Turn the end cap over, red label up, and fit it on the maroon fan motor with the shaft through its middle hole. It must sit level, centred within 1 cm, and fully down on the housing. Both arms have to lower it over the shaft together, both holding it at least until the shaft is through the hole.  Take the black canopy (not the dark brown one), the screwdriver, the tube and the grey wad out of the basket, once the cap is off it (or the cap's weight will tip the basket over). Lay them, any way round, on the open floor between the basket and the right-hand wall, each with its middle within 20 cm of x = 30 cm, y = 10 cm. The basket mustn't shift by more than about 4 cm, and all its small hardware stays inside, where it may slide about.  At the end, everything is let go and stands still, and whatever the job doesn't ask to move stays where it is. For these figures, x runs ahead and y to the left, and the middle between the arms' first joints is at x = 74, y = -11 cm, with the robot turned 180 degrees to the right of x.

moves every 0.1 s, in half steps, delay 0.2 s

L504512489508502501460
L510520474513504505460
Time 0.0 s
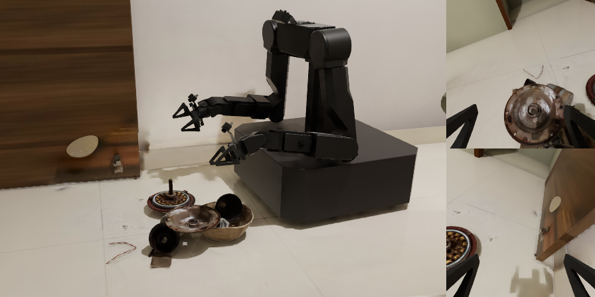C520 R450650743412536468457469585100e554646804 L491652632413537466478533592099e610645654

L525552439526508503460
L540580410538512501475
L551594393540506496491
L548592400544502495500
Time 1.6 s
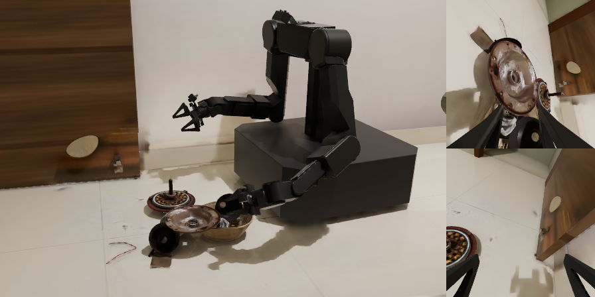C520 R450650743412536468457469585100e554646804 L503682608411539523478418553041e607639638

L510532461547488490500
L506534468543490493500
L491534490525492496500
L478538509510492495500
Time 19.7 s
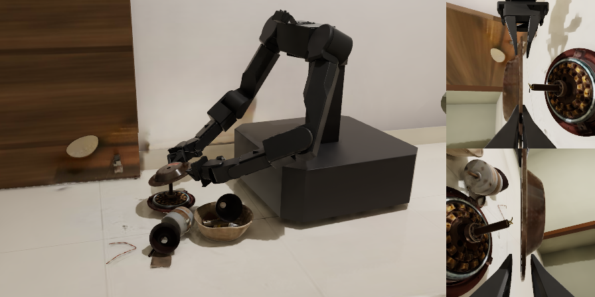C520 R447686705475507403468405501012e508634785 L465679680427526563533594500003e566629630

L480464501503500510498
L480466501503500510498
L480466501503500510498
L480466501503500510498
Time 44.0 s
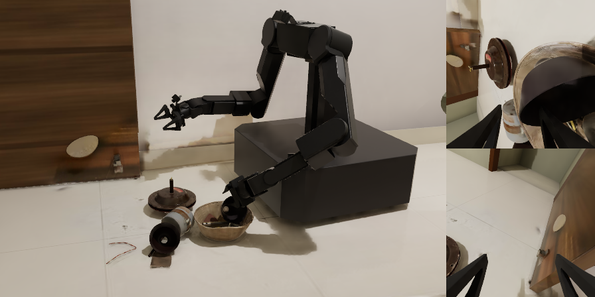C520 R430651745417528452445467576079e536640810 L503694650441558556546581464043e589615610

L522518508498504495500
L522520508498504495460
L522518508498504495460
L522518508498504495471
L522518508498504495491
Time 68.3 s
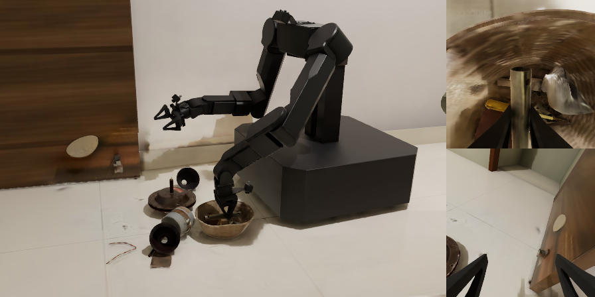C520 R430651745417528452445467576080e536640810 L505711650511599501529498404019e545609623

L485424556508512501490
L480450595511520500490
L480478623511526498490
L470488651513530499490
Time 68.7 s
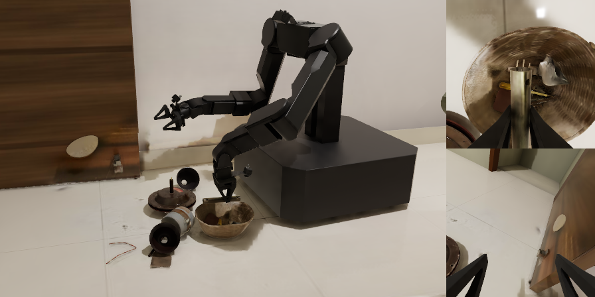C520 R430651745417528452445467576080e536640810 L504696653511599502526499403019e544601618

L468488650513528499490
L467492635511526498490
L464508613509522499490
L460522602507518498490
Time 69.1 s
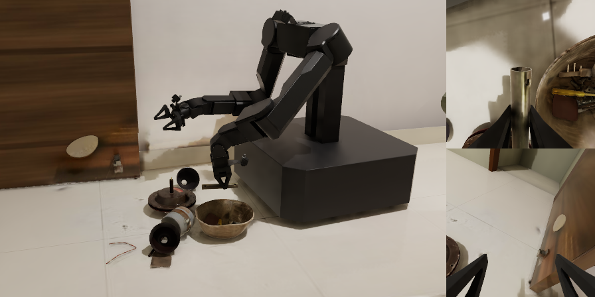C520 R430651745417528452445467576080e536640810 L502695682516598509506508401019e534604631

L463548587505514498490
L468568575503510497490
L479586552500506496490
L476588531497502497490
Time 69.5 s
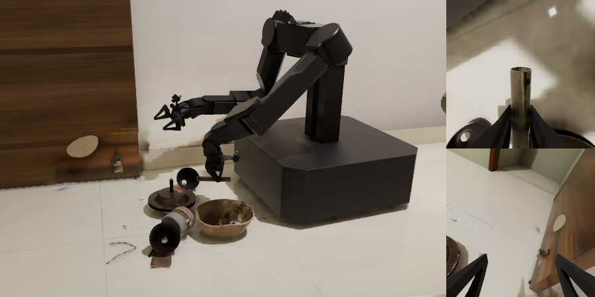C520 R430651745417528452445467576080e536640810 L495700704519597514491516402019e525608649

L472574511
L475564499494496500490
L483548489
L489540483496494500490
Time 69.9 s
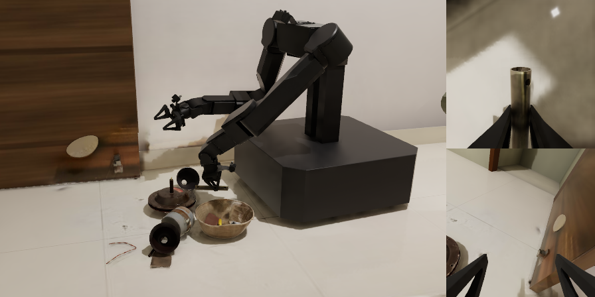C520 R430651745417528452445467576080e536640810 L493715714522596515486518403019e524615668

L491528484
L493522485
L492512493
L496506494
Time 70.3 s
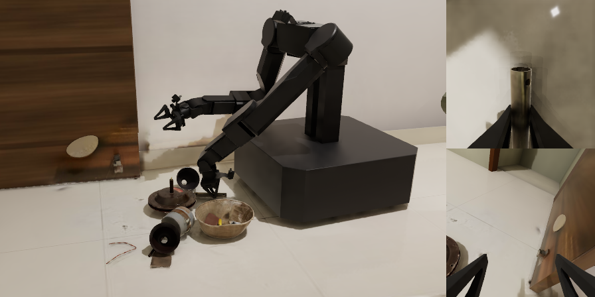C520 R430651745417528452445467576080e536640810 L491722713521597515487518402019e525617677

L501504492
L502504490
L503504493
L501504492
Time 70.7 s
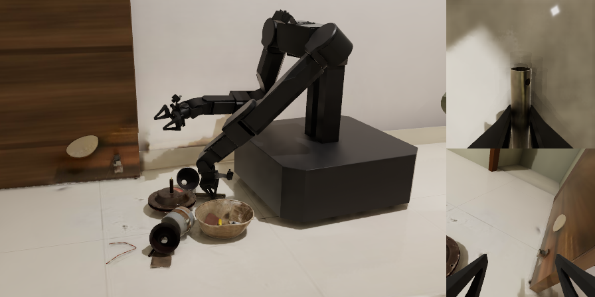C520 R430651745417528452445467576080e536640810 L490723713521597515487517402019e524617680

L503504493
L502504490
L503504493
L503504493
L503504493
L503504493
L503504493
L503504493
L503504493498500499518
L502504494498500499518
L500502494498498499515
L498502489
L498502489
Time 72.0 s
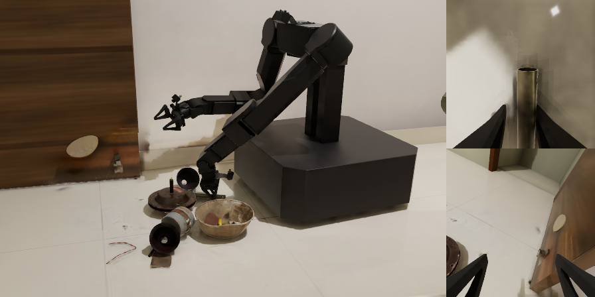C520 R430651745417528452445467576080e536640810 L491723714521597515486518403034e525618680

L498502493
L498502493
L493486489
L491470484
L484440486
L470414484
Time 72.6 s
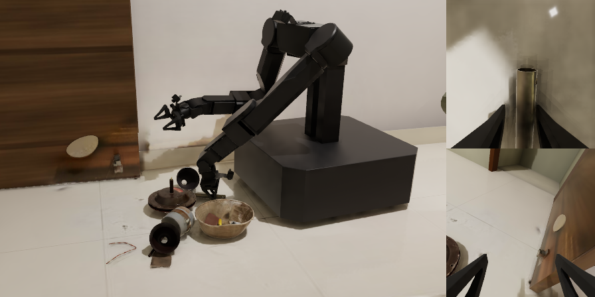C520 R430651745417528452445467576080e536640810 L491722713521597513488515402035e524617679

L473402471503496503500
L485404465501490503500
L509424429496480499500
L519438403493470497500
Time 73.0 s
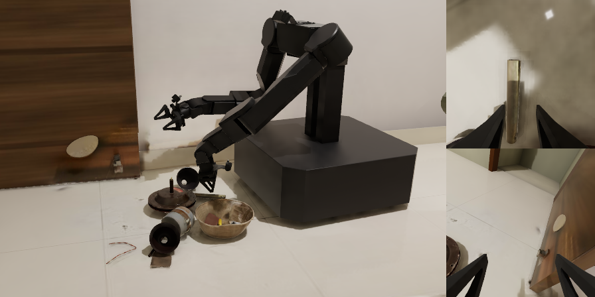C520 R430651745417528452445467576080e536640810 L489710707521597510492512401036e522612664

L525446386488464498500
L526448384488464498500
L523444393490464498500
L520444394487464500500
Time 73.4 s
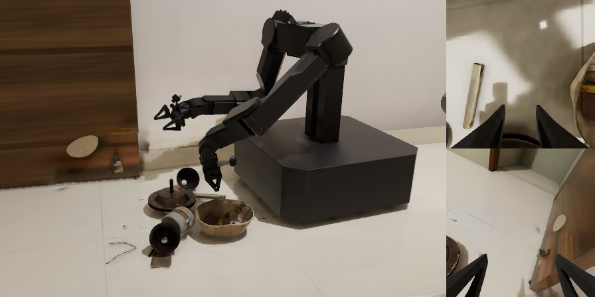C520 R430651745417528452445467576080e536640810 L495701686523597505516501401036e526607645

L518452389487464500500
L518460387487464500500
L521476386485462499500
L520488388485462499500
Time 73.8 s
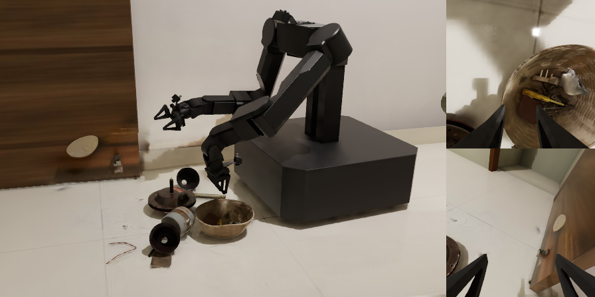C520 R430651745417528452445467576080e536640810 L501695664526597500541489409036e533602630

L518508406489468500500
L520528418490472498500
L526544448494482498500
L519548471498490499500
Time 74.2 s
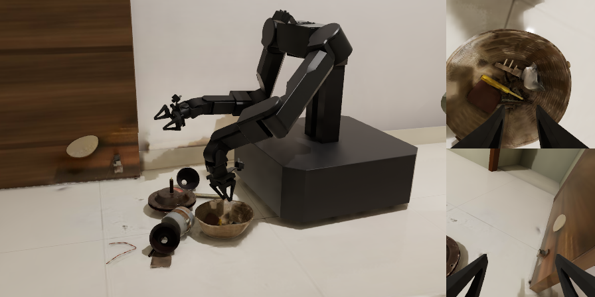C520 R430651745417528452445467576080e536640810 L505695645526596496559480422036e540601621

L511532489
L503520493
L493504497
L491498501
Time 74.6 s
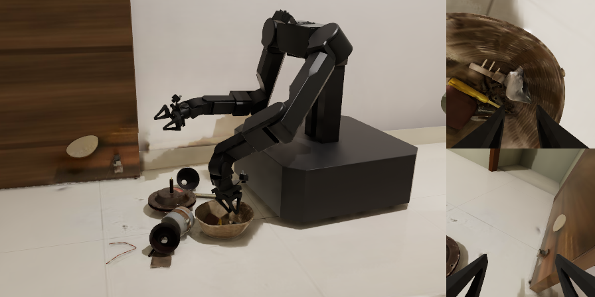C520 R430651745417528452445467576080e536640810 L510703639528596494563477426036e543605622

L490494505
L489494507
L489494507
L489494507
L489494507
L489494507
L490496505
L492496504
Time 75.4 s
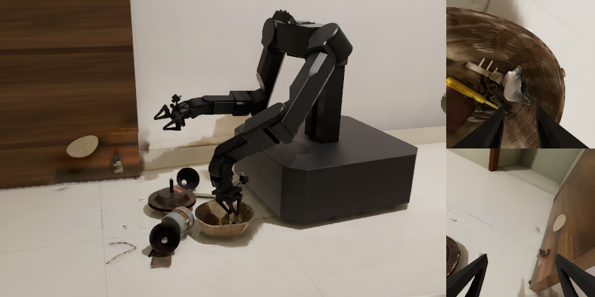C520 R430651745417528452445467576080e536640810 L510704639528596495564477426036e544606622

L495498502
L495496502
L494496504
L495498502
L497498503
L495498502
L495496502
L495496502
L497498503
L495498502
L495498502
L495496502
L495498502
L495498502
L497498503
L496514500503498503517
L496528499505494504517
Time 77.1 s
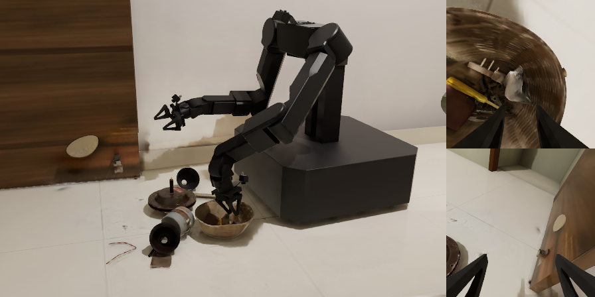C520 R430651745417528452445467576080e536640810 L510704639528596495564478426036e544606622

L504540495504492501511
L511542500
L505524504
L502518505
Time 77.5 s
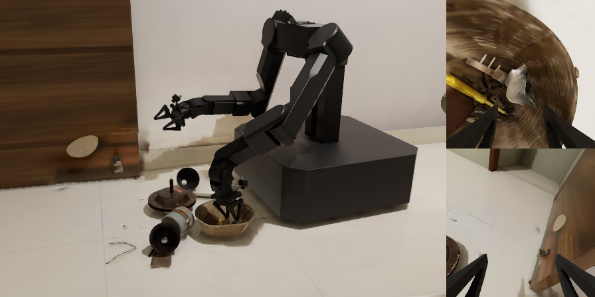C520 R430651745417528452445467576080e536640810 L509709638526597498566481427052e545608623

L500518504
L505522504
L507516505
L504512506
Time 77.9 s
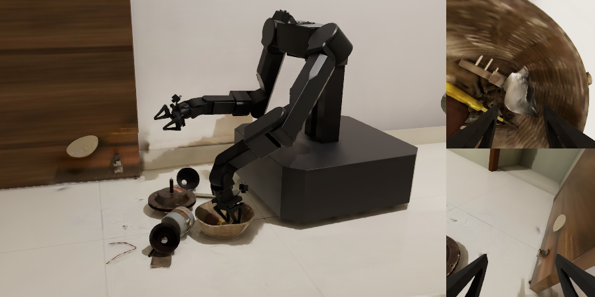C520 R430651745417528452445467576080e536640810 L510713638526597499566481428053e544610625

L502514505
L504518508
L504518506
L502512505
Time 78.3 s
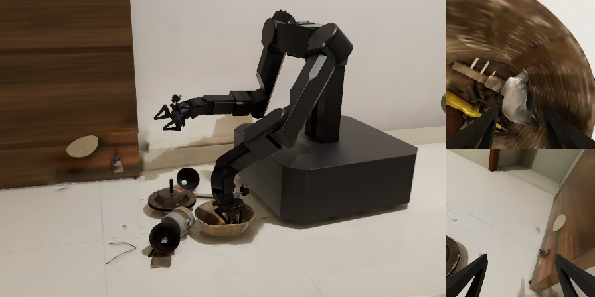C520 R430651745417528452445467576080e536640810 L511715637526597498566481428053e545612626

L501506503
L503504503
L503504503
L503504503
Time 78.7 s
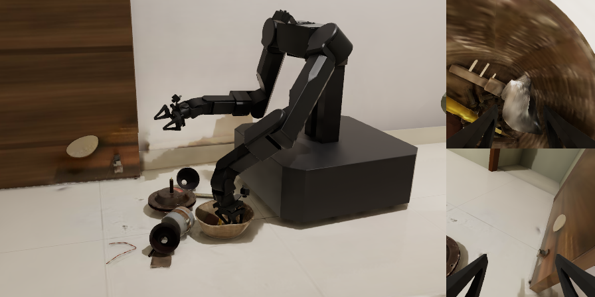C520 R430651745417528452445467576080e536640810 L511717638526597499566481428053e544613627

L503504503
L503504503
L503504503
L502504505
L503504503
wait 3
L500500500500500500466
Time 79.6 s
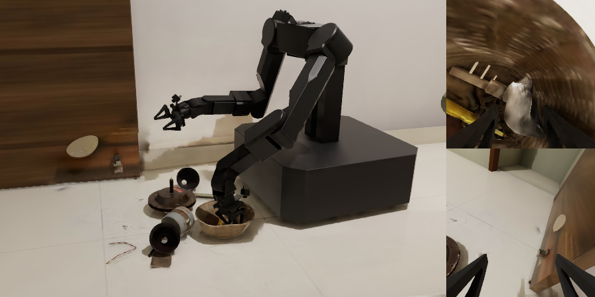C520 R430651745417528452445467576080e536640810 L511717638526597499566481428053e544613628

L500500500500500500466
L497498501500500500478
L497498501499500502480
L497498501499500502480
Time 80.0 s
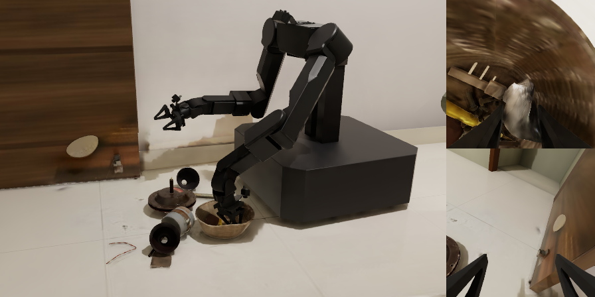C520 R430651745417528452445467576080e536640810 L512717638526597499566481428039e545613628

L497498501502500501480
hold
hold
hold
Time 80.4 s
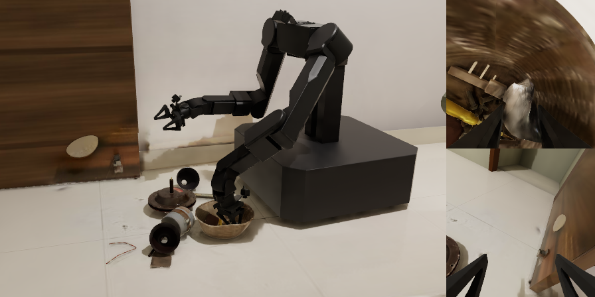C520 R430651745417528452445467576080e536640810 L511717638525597498567481428039e545613628

hold
L498488499
L498478499
L496460500
L491444497
L486418486
L486404486
